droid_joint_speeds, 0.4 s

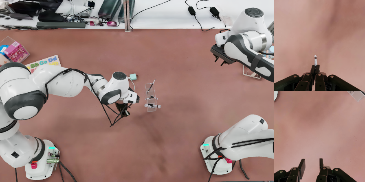R joints 37 -29 -30 -135 -16 109 -121, 419 -509 344, 0 0 -100, 68 73 0, 35. L joints -45 23 -19 -125 -10 138 1, 206 46 74, -27 1 -96, -78 -58 22, 5. Camera -167 -20 1220, 43 -2 -90, -3 -100 1

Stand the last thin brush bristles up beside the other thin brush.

[0.00, 0.00, 0.00, 0.00, 0.00, 0.00, 0.00, 0.61, 0.43, -0.07, -0.19, -0.06, -0.45, 0.07, 0.95, 1.00]
